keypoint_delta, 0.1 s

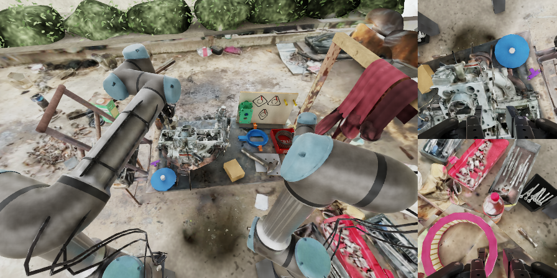R 473 851 506, 18 97 -18, -71 0 -70, 27. L -202 571 580, 13 99 -1, -97 13 19, 35. Camera 924, -1 77 63, 100 2 0

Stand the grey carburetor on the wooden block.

R500500500496500497503500503 L565531552485489428478496440
